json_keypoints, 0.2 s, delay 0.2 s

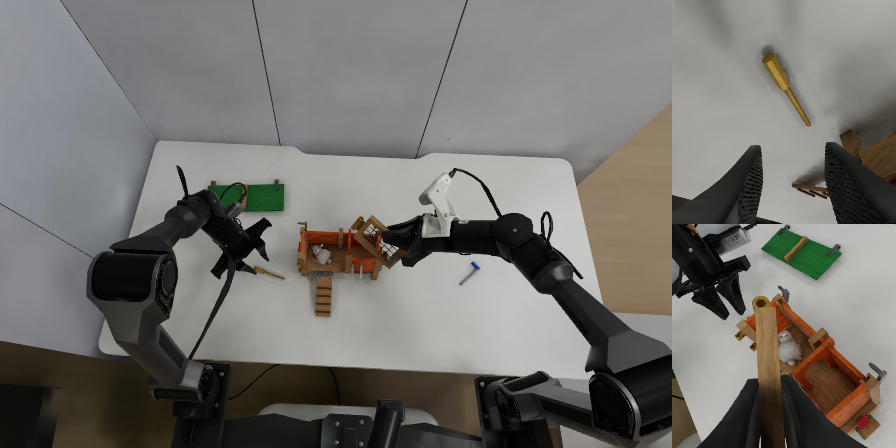R 273 -62 264, 23 80 -55, 76 -50 -41, 11. L 270 224 77, -17 -36 -92, 76 -64 10, 35. Camera -32 36 968, 42 1 -91, 4 -100 1
{"right": {"points": [245.1, -158.0, 330.2, 261.1, -54.0, 270.4, 284.7, -69.4, 257.9]}, "left": {"points": [290.6, 267.6, 186.6, 290.6, 206.9, 79.5, 248.6, 242.0, 73.8]}}

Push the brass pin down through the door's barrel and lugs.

{"right": {"points": [245.0, -158.0, 330.1, 265.2, -56.7, 268.2, 280.5, -66.7, 260.1]}, "left": {"points": [289.0, 270.0, 181.4, 288.2, 208.8, 74.4, 244.6, 243.3, 69.6]}}
